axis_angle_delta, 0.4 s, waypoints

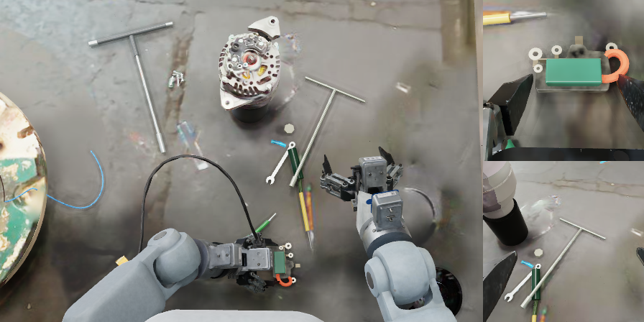R 412 -201 231, 79 14 -60, 17 -99 0, 101. L 222 -74 13, 4 -66 -75, -100 -7 0, 74. Camera 107 -3 1456, 22 0 -97, 2 -100 0

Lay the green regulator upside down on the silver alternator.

right position: -0.1 0.7 1.7; rotation: 0.60 -0.17 0.78 3.6; gripper: 8.0
left position: 0.4 0.1 4.0; rotation: -0.74 0.64 0.21 2.1; gripper: 3.3
